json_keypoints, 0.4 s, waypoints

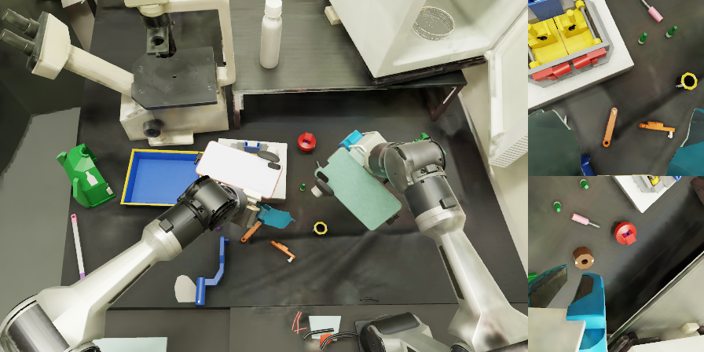R 367 -261 180, 54 1 -84, 66 62 44, 18. L 300 -56 100, 34 -34 -88, -56 -82 10, 22. Camera -2 10 846, 45 -10 -89, -12 -99 5
{"right": {"points": [301.5, -262.9, 280.8, 354.5, -272.9, 171.9, 379.3, -249.6, 188.4]}, "left": {"points": [259.2, -15.0, 205.1, 288.1, -73.4, 102.1, 311.9, -38.6, 97.8]}}

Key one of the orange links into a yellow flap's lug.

{"right": {"points": [287.1, -304.7, 268.7, 338.4, -317.5, 159.3, 369.8, -307.7, 179.7]}, "left": {"points": [262.0, -23.5, 158.0, 274.5, -66.4, 44.7, 306.1, -39.4, 45.5]}}
